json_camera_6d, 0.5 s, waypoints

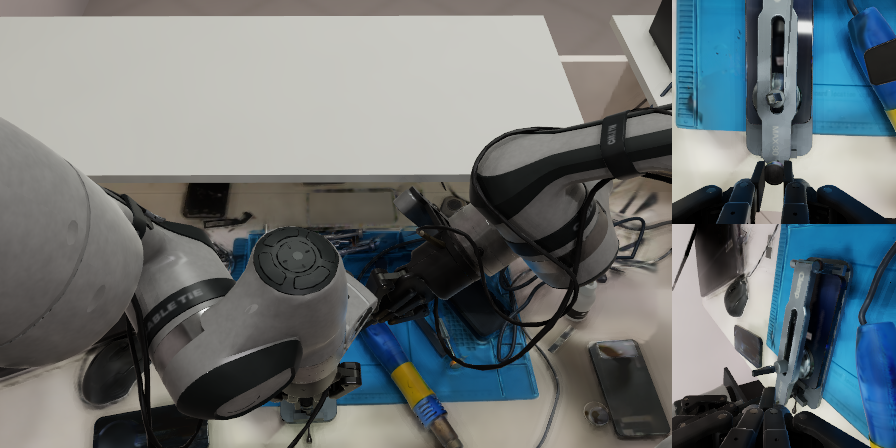R 28 132 827, -77 58 28, 56 40 72, 0. L -38 222 798, -1 55 83, 100 -3 4, 19. Camera 838, 0 -64 -77
{"right": {"position": [0.028, 0.132, 0.827], "rotation": [-0.305, -0.714, 0.630, 0.563, 0.398, 0.724], "gripper": 0.000}, "left": {"position": [-0.038, 0.222, 0.798], "rotation": [-0.051, -0.834, 0.549, 0.999, -0.035, 0.040], "gripper": 0.019}}

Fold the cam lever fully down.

{"right": {"position": [0.023, 0.135, 0.829], "rotation": [-0.302, -0.715, 0.631, 0.561, 0.402, 0.724], "gripper": 0.000}, "left": {"position": [-0.036, 0.224, 0.801], "rotation": [-0.050, -0.832, 0.552, 0.999, -0.035, 0.037], "gripper": 0.000}}
